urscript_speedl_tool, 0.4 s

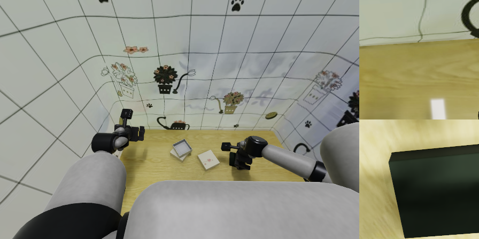R 321 637 305, 8 100 -2, 38 -2 92, 88. L -226 507 406, 8 67 74, 99 -1 -10, 89. Base. Camera 686, 0 72 69, 100 0 0

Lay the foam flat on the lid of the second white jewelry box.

speedl(in_tool([0.024, 0.021, -0.007, 0.07, -0.72, -0.22]), a=5) # right
rq_move(1) # right
speedl(in_tool([0.000, 0.000, 0.000, 0.00, 0.00, 0.00]), a=5) # left
rq_move(3) # left
set_base([0.000, 0.000, 0.000])
